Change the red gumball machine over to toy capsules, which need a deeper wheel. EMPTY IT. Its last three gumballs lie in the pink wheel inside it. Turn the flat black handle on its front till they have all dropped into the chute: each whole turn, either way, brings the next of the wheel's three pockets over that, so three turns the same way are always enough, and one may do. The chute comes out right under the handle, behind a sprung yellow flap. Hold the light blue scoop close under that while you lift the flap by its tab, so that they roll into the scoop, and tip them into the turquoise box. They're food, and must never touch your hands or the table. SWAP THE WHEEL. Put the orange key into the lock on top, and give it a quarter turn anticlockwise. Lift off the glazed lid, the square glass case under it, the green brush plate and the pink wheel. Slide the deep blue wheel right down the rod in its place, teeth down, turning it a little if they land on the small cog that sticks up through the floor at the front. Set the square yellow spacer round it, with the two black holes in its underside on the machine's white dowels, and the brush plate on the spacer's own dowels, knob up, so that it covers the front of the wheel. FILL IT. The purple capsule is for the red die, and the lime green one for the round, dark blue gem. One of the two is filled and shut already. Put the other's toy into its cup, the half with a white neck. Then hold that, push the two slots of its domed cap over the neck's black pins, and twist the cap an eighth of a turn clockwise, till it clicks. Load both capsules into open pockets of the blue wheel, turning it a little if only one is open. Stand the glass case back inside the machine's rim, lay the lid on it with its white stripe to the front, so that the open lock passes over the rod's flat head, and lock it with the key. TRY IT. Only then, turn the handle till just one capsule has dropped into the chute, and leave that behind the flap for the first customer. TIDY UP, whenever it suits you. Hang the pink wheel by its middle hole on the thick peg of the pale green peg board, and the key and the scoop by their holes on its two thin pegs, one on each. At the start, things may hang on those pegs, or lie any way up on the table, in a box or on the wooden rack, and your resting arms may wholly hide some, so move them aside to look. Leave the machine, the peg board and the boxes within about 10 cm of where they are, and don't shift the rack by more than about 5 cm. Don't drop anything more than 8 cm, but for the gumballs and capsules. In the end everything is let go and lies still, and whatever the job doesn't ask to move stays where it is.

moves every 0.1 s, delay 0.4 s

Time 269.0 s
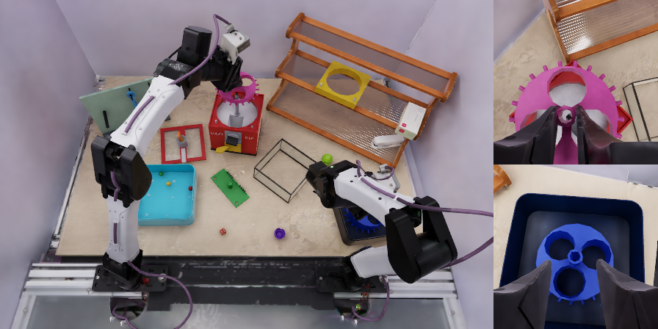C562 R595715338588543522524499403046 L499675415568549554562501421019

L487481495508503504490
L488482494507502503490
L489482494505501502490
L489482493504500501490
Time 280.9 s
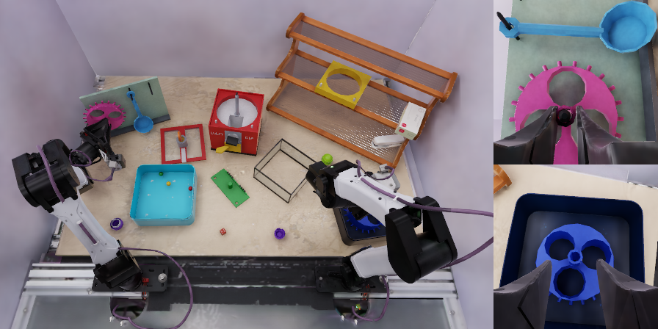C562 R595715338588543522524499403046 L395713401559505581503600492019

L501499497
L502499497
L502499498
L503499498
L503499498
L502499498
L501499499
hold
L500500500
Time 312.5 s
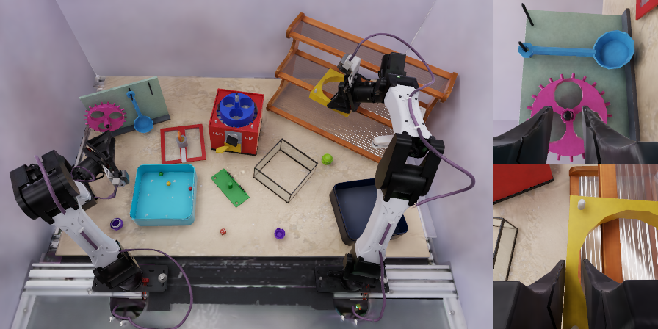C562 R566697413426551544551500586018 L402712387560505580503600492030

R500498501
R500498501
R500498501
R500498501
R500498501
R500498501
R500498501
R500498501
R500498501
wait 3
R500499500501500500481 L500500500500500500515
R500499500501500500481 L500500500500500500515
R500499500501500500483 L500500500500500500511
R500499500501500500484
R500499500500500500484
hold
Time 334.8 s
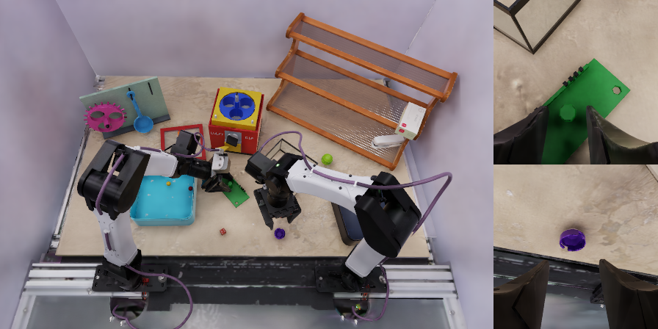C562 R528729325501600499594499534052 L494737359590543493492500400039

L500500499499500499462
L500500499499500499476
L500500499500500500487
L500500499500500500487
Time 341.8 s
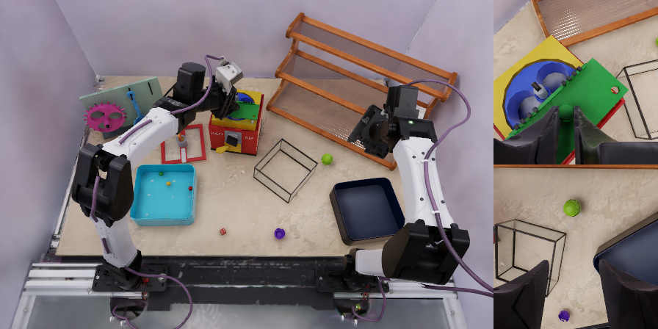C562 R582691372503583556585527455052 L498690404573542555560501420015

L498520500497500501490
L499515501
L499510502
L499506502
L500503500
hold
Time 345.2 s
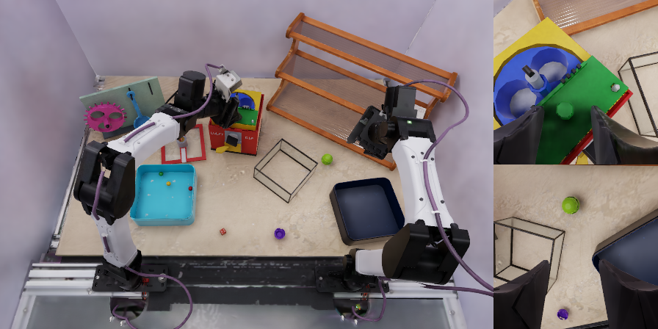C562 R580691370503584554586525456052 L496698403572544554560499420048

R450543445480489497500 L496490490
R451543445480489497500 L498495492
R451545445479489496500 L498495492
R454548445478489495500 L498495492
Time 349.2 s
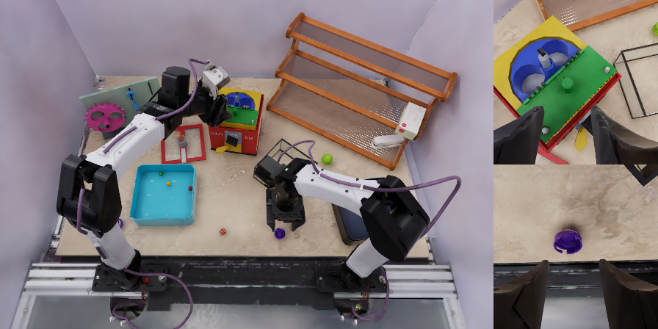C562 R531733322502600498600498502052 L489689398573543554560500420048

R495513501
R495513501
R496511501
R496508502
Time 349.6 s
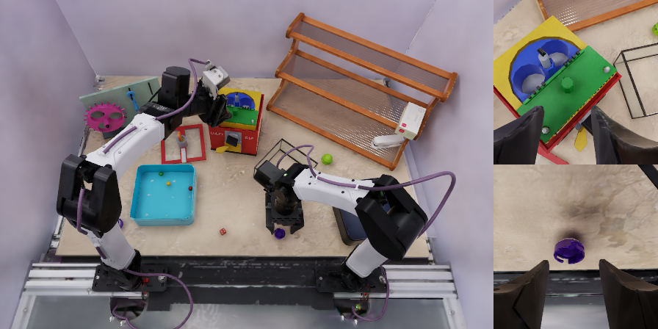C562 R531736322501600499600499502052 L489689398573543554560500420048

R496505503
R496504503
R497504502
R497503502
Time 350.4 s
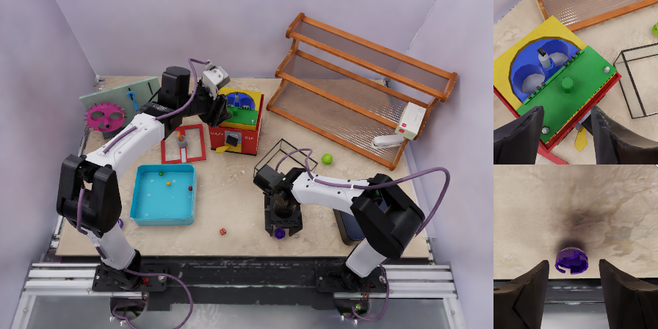C562 R530739322500600500600500501052 L489689398573543554560500420048

hold
hold
R501499500499500499460
R501499500499500499460
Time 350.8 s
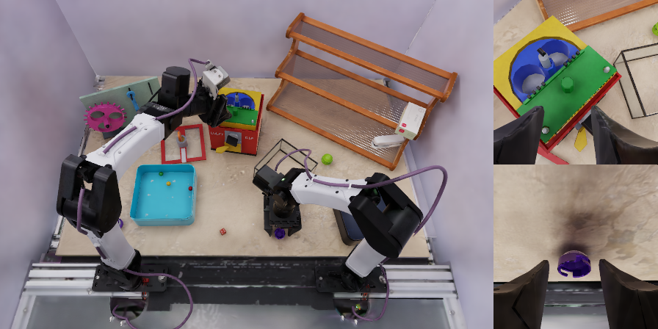C562 R529740322500600500600500501052 L489689398573543554560500420048

R501499500499500499460
R500499500500500500468
R500499500500500500468
R500499500500500500468
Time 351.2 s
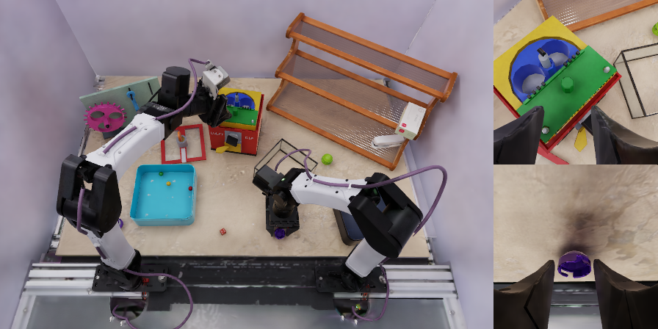C562 R529740322500600500600500501036 L489689398573543554560500420048

R506492495497500497490 L500499483502509501500
R511485491495500495490 L500498467505519501500
R499471496498496502490 L499490444511532500500
R484459505501493511490 L499475426518543498500
R469442521508489528490 L505458423525549493500
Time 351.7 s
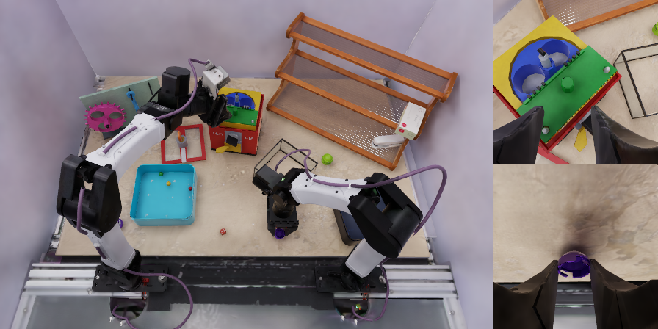C562 R530740322500600500600500501032 L489689398573543554560500420048

R461431532514487542490 L510450425529552490500
R462423540518487551490 L514455432529549487500
R460420545521486556490 L513462436526546485500
R457418548523484558490 L510467446521538485500
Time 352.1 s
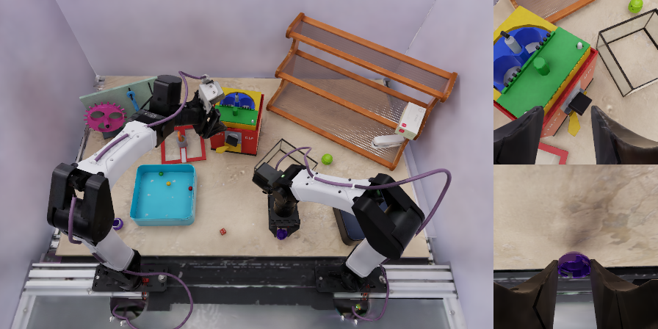C562 R528733321496600497600504504032 L487686384585538536535511407048

R456416549525483558490 L506469453518532485500
R458410549528483559490 L504474463512522488500
R460403549531483560490 L502478471507516491500
R466405544531484556490 L501483478504510494500
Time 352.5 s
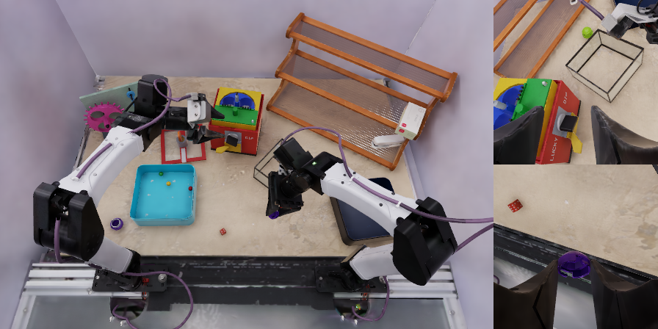C562 R521715331458590508590542510032 L490675372597524511502534406048

R472412537529486551490 L500487482501508496500
R478427527524487544490 L499490485499506497500
R483437521521488538490 L499490486499505497500
R488445516519489533490 L499490487498504498500
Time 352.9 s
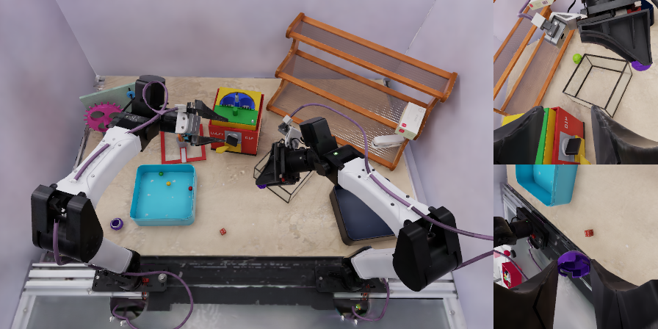C562 R512696347419556518558577526032 L491671365599514495488546412048

R491450513519491529490 L500491489499503498500
R494460509516493523490 L500492491
R497469506514494519490 L500495495
R499477503511496513490 L501499498
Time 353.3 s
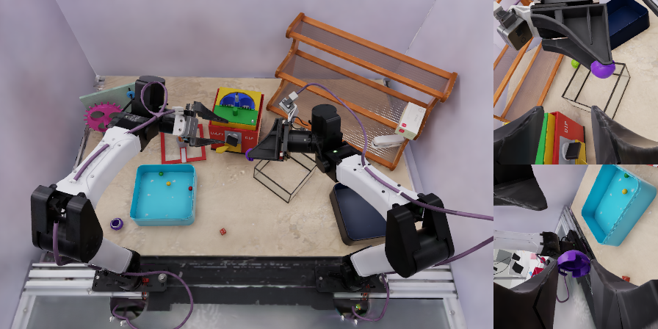C562 R504679358402514517520589542032 L491670364599513491486547413048

R501482502510498509490 L501502501
R502483500509499506490 L501502502
R503484499509500505490 L501502501
R503486499509500504490 L501502501
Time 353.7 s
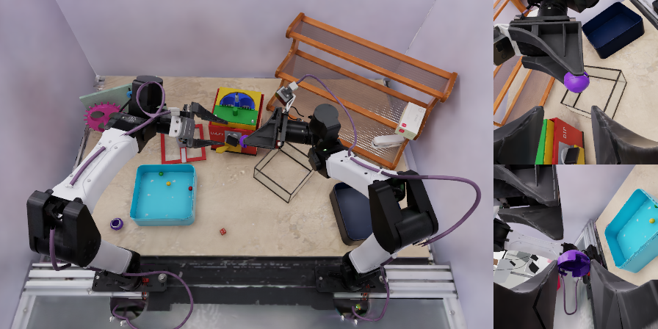C562 R501674363401496512502588547032 L491667361599511489485548414048

R503488500508500504490 L501502501
R503489500508500503490 L501502502
R503490500507500503490 L501502502
R503490500507501502490 L501502502
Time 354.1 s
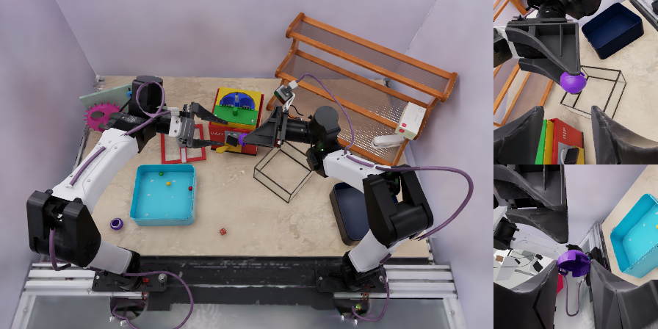C562 R500673362401493510499588548032 L491667361599511489485548414048

R503491501505501502490 L501502502
R502494500504501501490 L500502502
R501495500 L500502502
R500496499 L500502502
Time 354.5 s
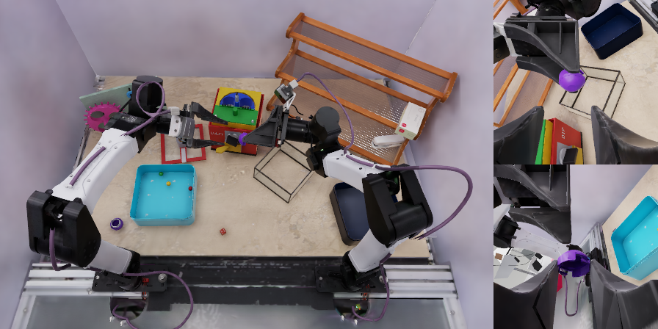C562 R501671362401491510497586551032 L491667361599511489485547413048

R500497499 L500502502
R500497499 L500502502
R500497499 L500502501
R500497499
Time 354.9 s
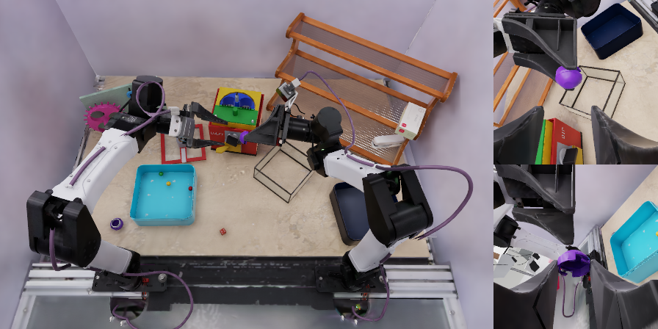C562 R501671363401490510497585553032 L491667361599511489485547413048

R500498500
hold
hold
hold
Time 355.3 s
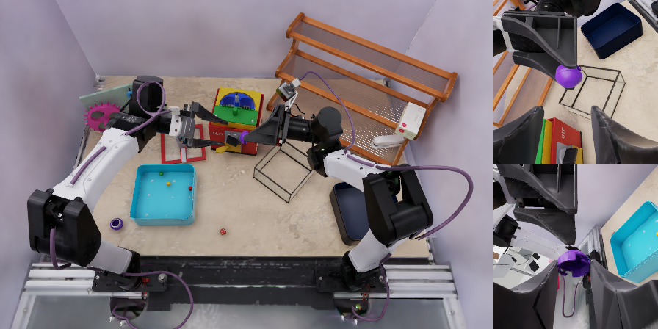C562 R501670362401490510496585553032 L491667361599511489485547413048

hold
L510501499499500500500
L517501497
L522502497497499500500
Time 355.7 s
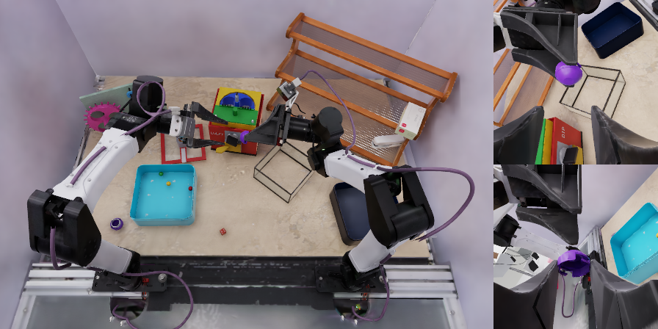C562 R501670362401489510496584554032 L491668361599511490485547413048

L521505495495499501500
L517505497495498501500
L513504499496498500500
L511506499497498500500
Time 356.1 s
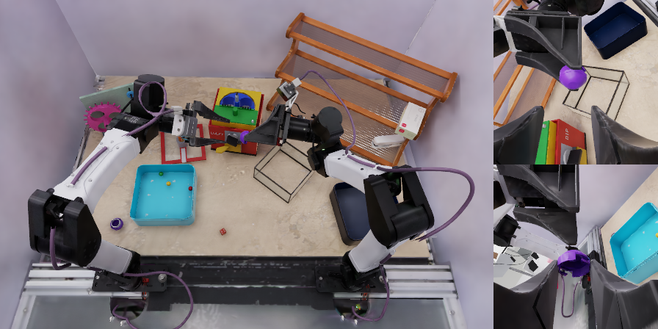C562 R501670362401490510497584554032 L493667362599511490486549414048

L511507499497498501500
L511507498497499501500
L511507498497499501500
L509507499496499501500
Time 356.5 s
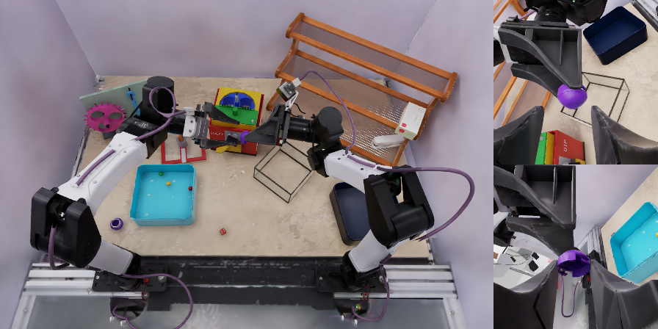C562 R501670362401490510497584554032 L499667361599511490486547413048

L506508499496499501500
L503508499496499501500
L502508499496499501500
L502508499496500501500
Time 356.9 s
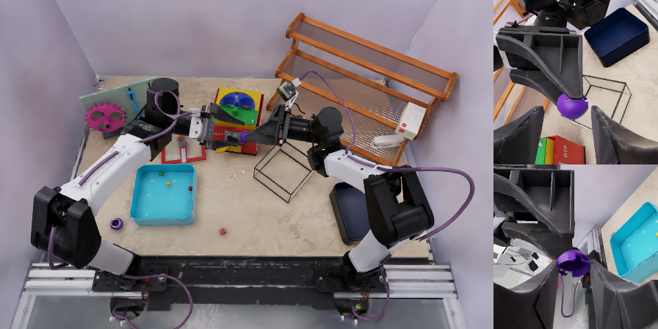C562 R501670362401490510497584554032 L502667360599511491486548413048

L502509498496500501500
L502508498497500501500
L501506498
hold
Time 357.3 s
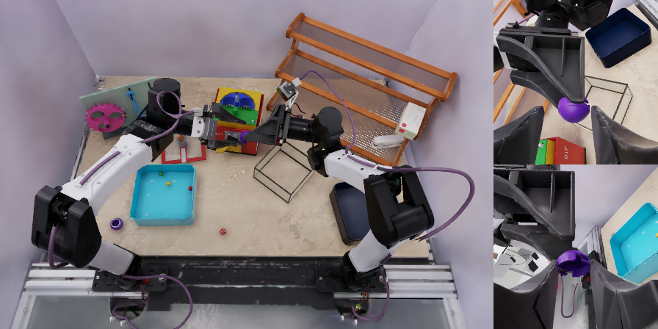C562 R501670362401490510497584554032 L503667361599511491487547413048

hold
hold
hold
L500499500500500500460
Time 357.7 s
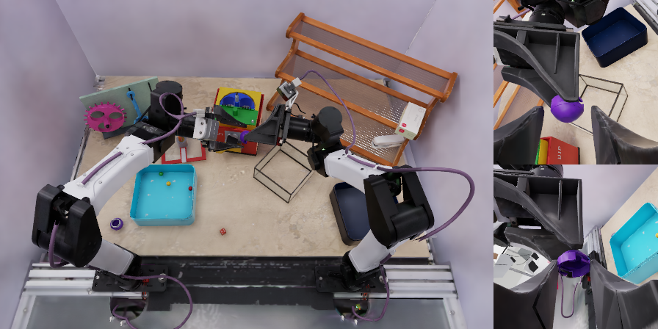C562 R501670362401490510497584554032 L503669360599511491487545411048

L500499500500500500460
L500499500500500500464
L500499501501500500469
L500499501501500500469
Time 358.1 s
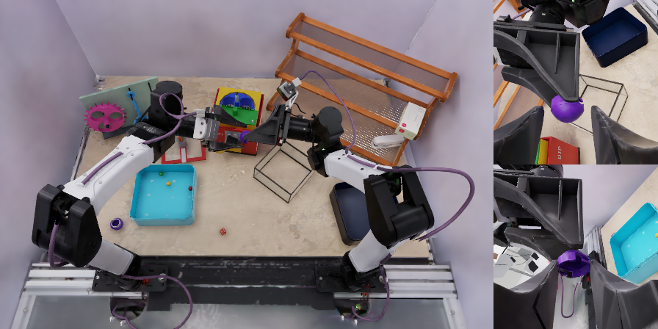C562 R501670362401490510497584554032 L503669360599511491487545411043

L500499501501500500469
hold
hold
hold
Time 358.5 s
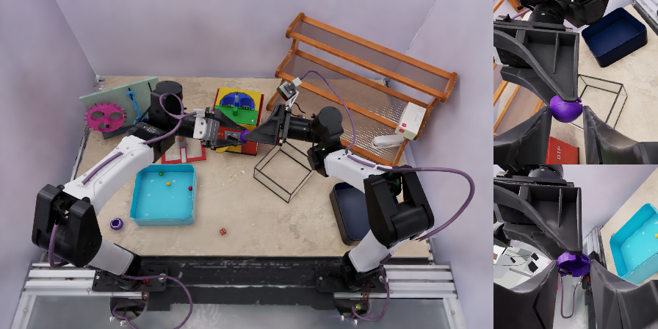C562 R501670363401490510497584554032 L503669360599511491487544411032

hold
R500500499499499500521
R500500499499499500521
R500500499499499500520
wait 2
L500498499
hold
R508499493501497500500 L496512495500501505490
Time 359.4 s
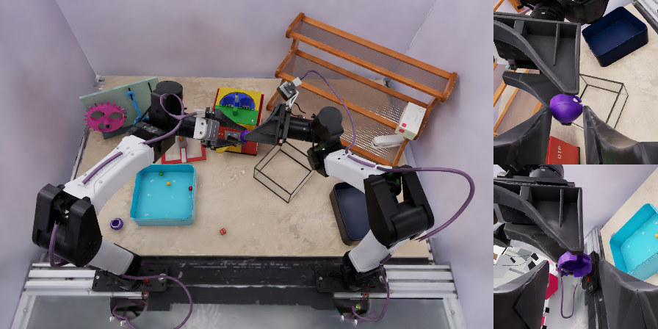C562 R501670363401490510497584554052 L503669360599512491487545412032

R517498488502495501500 L492526492499502511490
R534506492500498499500 L487537490502502520490
R549515498498502498500 L483544490505503526490
R555524503494511494500 L476561494508502538490
R552526503491518490500 L472570494511504546490
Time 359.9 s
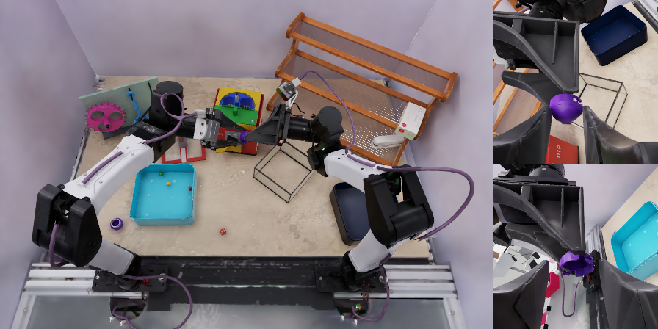C562 R502670362401490509496585553052 L503670360599513491486545412032

R548523499490523487500 L470575494514506553490
R548523499490528484500 L468577494515506556490
R556532505487536480500 L466578493516506558490
R564543509483541478500 L465576495516505558490
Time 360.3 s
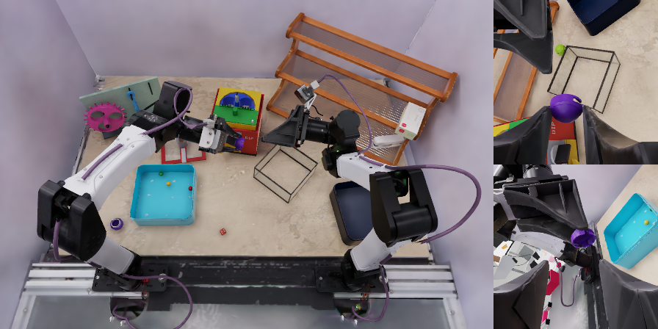C562 R517675365402494517503588547052 L499682360591542492472546416032

R574548510481547476500 L465573497517505557490
R580550510480550475500 L464572497517504557490
R585548508481552474500 L474573492513505547490
R588545507481552473500 L484574486508507538490
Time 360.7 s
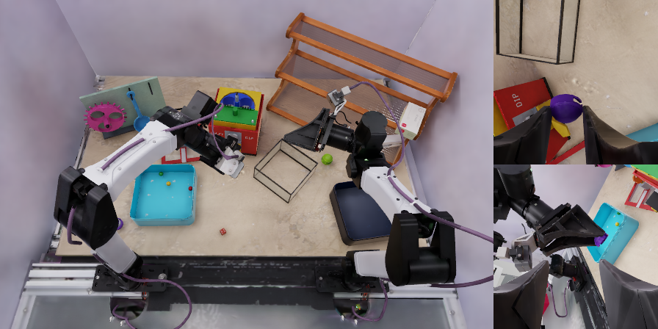C562 R530673365409505541524587542052 L495701358562578494446537424032

R586539506483550474500 L486560489504503525490
R583530505485548476500 L487545496503500514490
R570519504489540479500 L486526499502497507490
R559512503492533482500 L487517499502497504490
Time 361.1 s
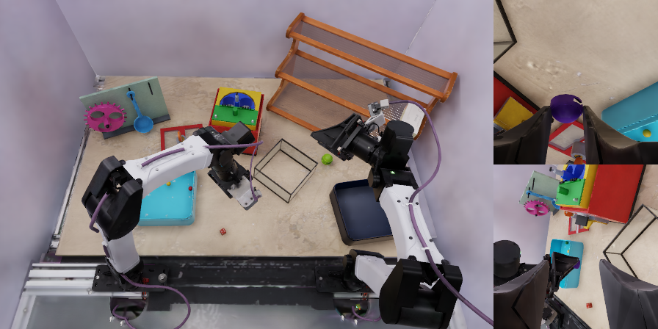C562 R553680370442528576555583511052 L491723354517599502425514435032

R542507502495523486500 L490511499501497503490
R529504501497515490500 L490510497500497503490
R518503500498509493500 L490508497499497503490
R511502499499505495500 L490508496498497503490
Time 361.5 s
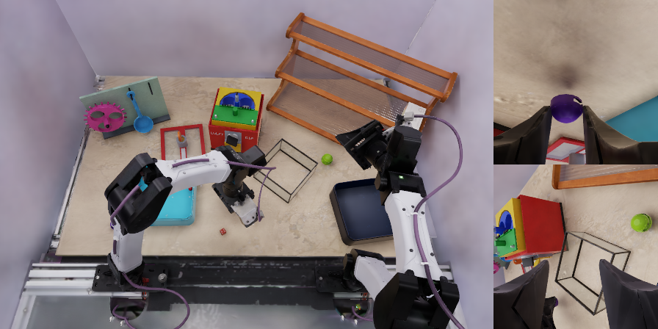C562 R574689372488549586567568471052 L490736352501600504420503440032

R507500499500503496500 L490508496498497503490
R505499499500502497500 L490508495498497503490
R504499499500501497500 L491507495498497502490
R503499499 L493505497499498502490
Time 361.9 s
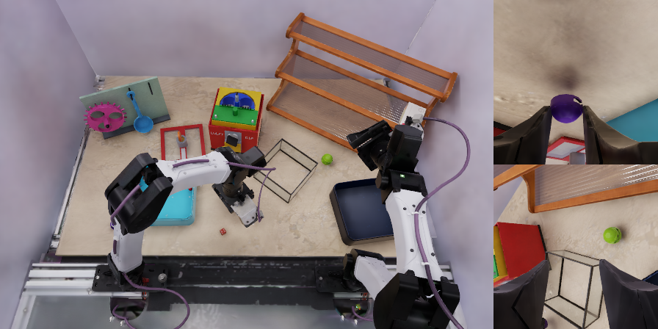C562 R580690372501552586567563461052 L489736352501600505420504440032

R502498500 L496502499
R501498500
R501498500
hold
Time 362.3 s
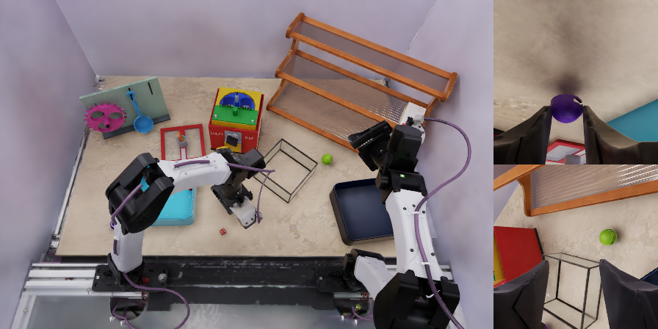C562 R581690372503552585567562460052 L488738351499600504421501438032

hold
hold
L500503501
L500506501499501499490
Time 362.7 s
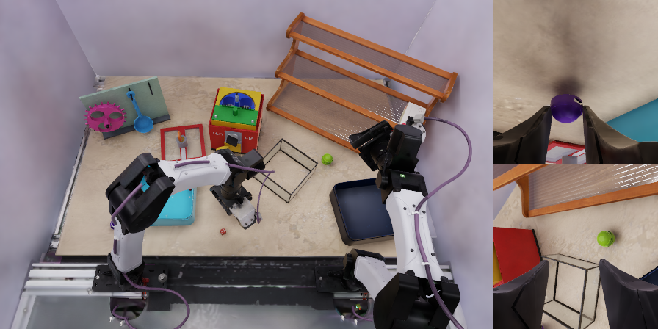C562 R582690372504552585569561460052 L487738351498600504422501438032

L500508501
L501508500
L502506500
L503503499
L503502499
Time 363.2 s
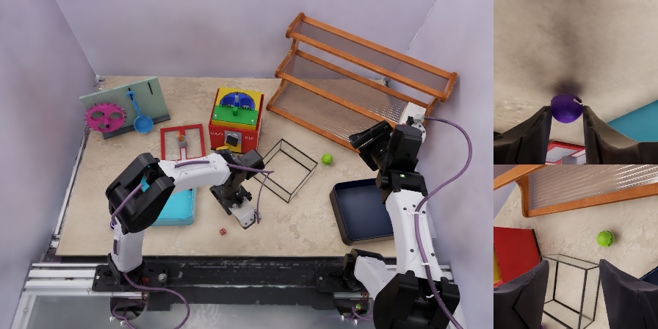C562 R582690372504552585569560460052 L487739351498600504422501437032

L502501498
L502501498
L502501498
L502501499
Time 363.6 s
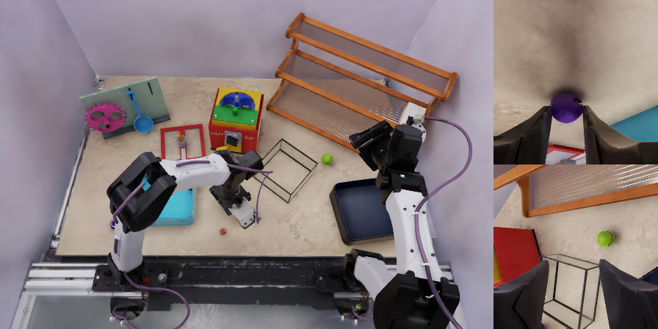C562 R582690372504552585569560460052 L486740351498600504422501437032

L502501499
L502501499
hold
hold
hold
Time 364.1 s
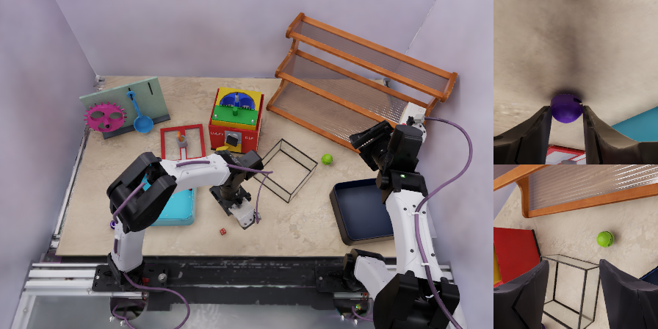C562 R582690372504552585569560460052 L487741351498600504422501438032

hold
hold
L500499500500500499518
L500499500500500499518
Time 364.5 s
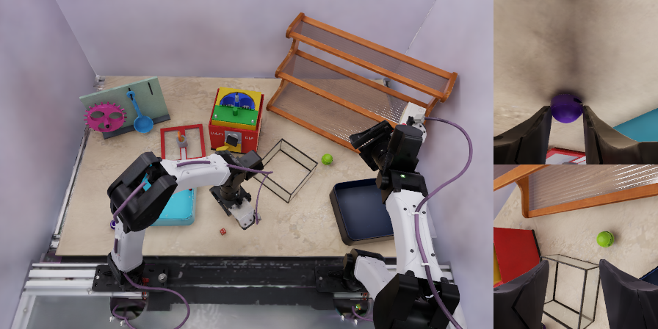C562 R582690372504552585569560460052 L487741351499600503422501438032

L500499500500500499517
hold
hold
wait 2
L495490493498499503500
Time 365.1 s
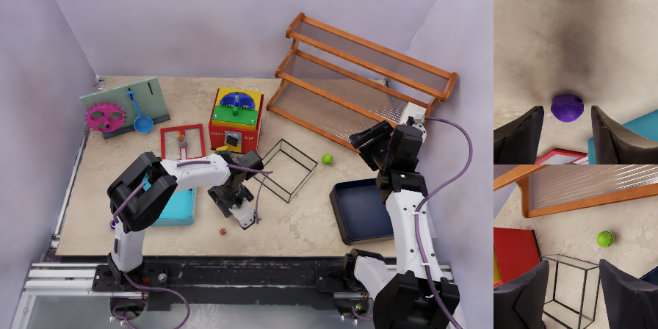C562 R582690372504552585569560460052 L487741351499600503421501438049

L490481486496498505500
L505467477494500499500
L522452472493501491500
L524453454490503485500
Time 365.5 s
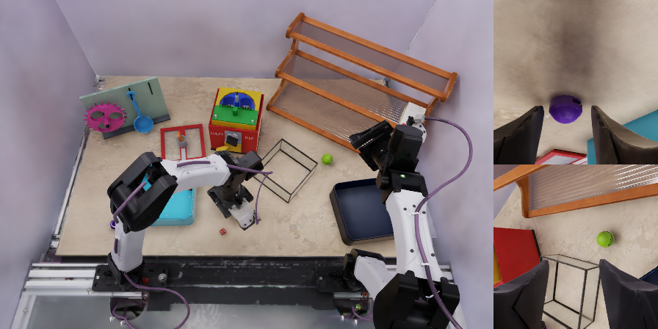C562 R582690372504552585569560460052 L487741351499600502421501438049

L519462433486505483500
L504478425484506487500
L494490427483506492500
L495496448487503496500
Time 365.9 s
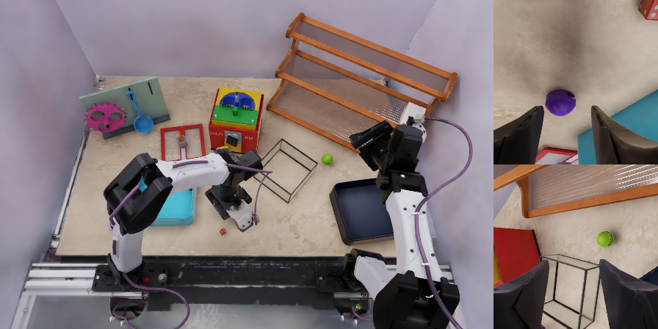C562 R582690372504552585569560460052 L487736346500600497421498439049

L497496465491502497500
L500496479494500498500
L500496486496499499500
L502495490
